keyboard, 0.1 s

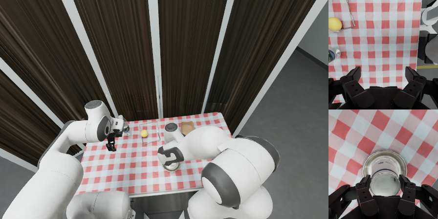R 27 958 420, 3 100 -3, 58 -4 -81, 56. L -312 766 416, 2 100 -3, 5 -3 -100, 85. Camera 1066, -2 75 66, 100 3 0

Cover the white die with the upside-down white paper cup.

R> a1 s1 x1
